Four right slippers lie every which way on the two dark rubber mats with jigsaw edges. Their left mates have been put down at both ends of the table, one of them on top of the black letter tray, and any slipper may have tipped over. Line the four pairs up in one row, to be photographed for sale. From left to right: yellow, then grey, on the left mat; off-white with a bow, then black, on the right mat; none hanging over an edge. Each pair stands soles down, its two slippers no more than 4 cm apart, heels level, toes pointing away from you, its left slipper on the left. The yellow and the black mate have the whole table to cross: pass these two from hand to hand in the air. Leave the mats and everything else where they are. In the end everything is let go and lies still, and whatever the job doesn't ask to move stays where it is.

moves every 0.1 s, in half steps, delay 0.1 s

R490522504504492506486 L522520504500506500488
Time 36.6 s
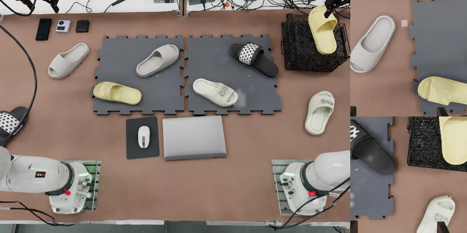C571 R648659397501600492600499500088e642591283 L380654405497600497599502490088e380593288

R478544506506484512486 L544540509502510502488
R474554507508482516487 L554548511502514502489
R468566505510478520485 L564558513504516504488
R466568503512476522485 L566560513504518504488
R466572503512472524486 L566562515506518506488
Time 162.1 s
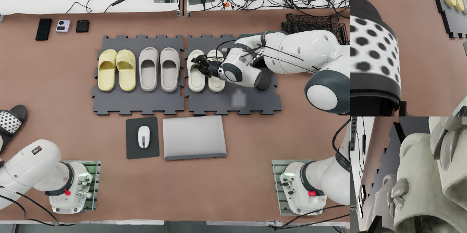C571 R522739404430547553536588469040e607618314 L289744312579559516561426473009e324624299

L504506506
R518488484 L502506506
R535478471 L502504504
R551464459500494500500 L502504504
R563446449502490500500 L500504502
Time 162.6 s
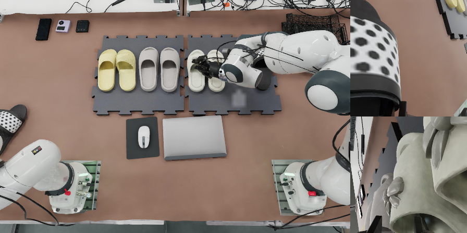C571 R523740403430547553536588469040e607617314 L290744313578560517562426473009e324623299

R559438447504474500500
R549436447504460500500
R535440447504450498508 L500492502
R523446448504448496508 L500482500
R513452450502450494515 L500458500
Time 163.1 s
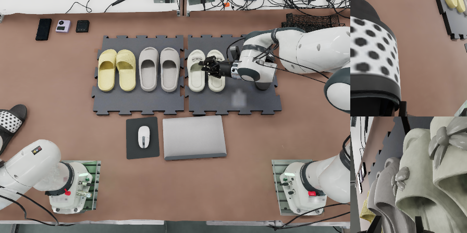C571 R531733396421547538542588478045e614610310 L290744313578560517562426473009e325623299

R507458454502456494508 L500440498
R503462458500462494508 L500430496
R505470470502474496500 L504438492
R507472474502478496508 L510438486
R508474478502480496508 L512440480494500494493
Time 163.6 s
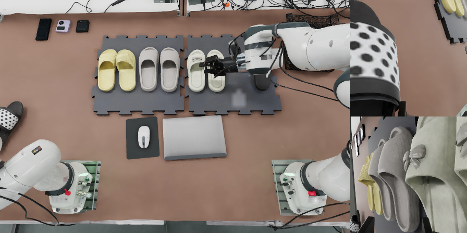C571 R530729390415550517549587489057e618608309 L288739316576561520564429471008e326620297

R508474482500482494507 L514440478492502494493
R510472486502484496500 L514442476492502492493
R508470492502486496500 L515442474490502492493
R508472494502488496500 L515446472490504492493
R508472496502488496500 L515446470490504492493
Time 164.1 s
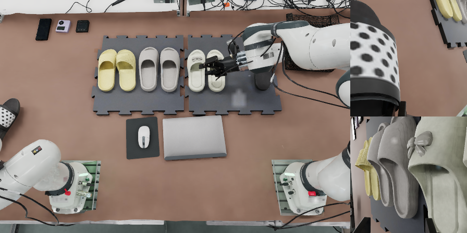C571 R530728386415552508551586494065e619607308 L288734317576562522565430470008e328617295

R508472498502488496500 L515448468488504492493
R508474500502490498500 L515452468488504492493
R508476504504494498500 L515458468488506492493
R508478506 L515462468488506492493
R508480506 L515466470488506492493
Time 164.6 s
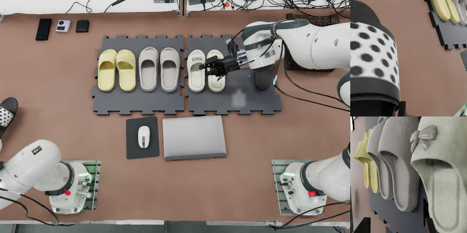C571 R530727384415553504553585496065e619607308 L288731317576561522565430470008e329615294

R508480506 L513468470488506492493
R508480506 L513468470488504494493
R506480506 L508470476490504494493
R504486504 L504478484494502498493
R502492500 L500488494
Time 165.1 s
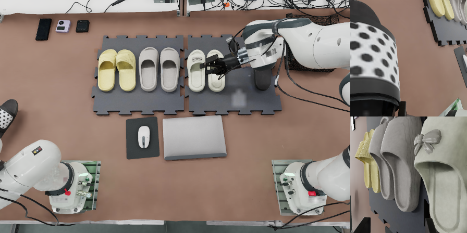C571 R531725385416553504553585498065e620606307 L290728314578560518563427472008e330614294

hold
R500504496
R500506496 L500506500
R502506496 L500506500
R502506498 L500506500
